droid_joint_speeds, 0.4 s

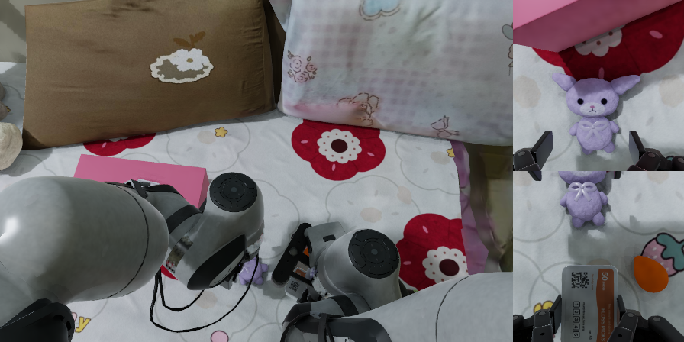R joints 60 0 -14 -166 28 174 -48, 281 -59 69, 8 15 -99, 91 -42 1, 59. L joints 4 4 -37 -157 4 160 -103, 329 83 62, 0 -1 -100, 92 -40 0, 84. Camera 65 29 990, 46 4 -89, 9 -100 0

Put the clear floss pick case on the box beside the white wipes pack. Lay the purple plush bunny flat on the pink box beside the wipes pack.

[0.00, 0.00, 0.00, 0.00, 0.00, 0.00, 0.00, 0.79, -0.02, 0.02, 0.03, 0.01, 0.07, 0.00, -0.05, 0.00]
